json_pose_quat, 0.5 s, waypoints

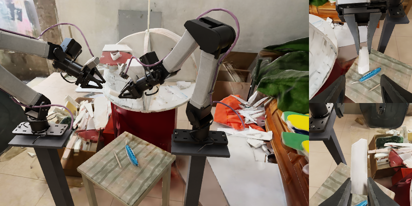R 159 13 702, -1 86 -50, 100 0 -2, 17. L 161 98 751, 2 -85 -53, -100 0 -4, 43. Camera -647 -187 1158, 85 6 -52, 7 -100 0
{"right": {"position": [0.159, 0.013, 0.702], "rotation": [0.358, -0.618, -0.608, -0.347], "gripper": 0.017}, "left": {"position": [0.161, 0.098, 0.751], "rotation": [0.331, 0.614, -0.624, 0.354], "gripper": 0.043}}

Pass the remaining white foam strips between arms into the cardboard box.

{"right": {"position": [0.161, 0.015, 0.706], "rotation": [0.356, -0.616, -0.606, -0.356], "gripper": 0.000}, "left": {"position": [0.159, 0.099, 0.740], "rotation": [0.338, 0.625, -0.617, 0.336], "gripper": 0.044}}
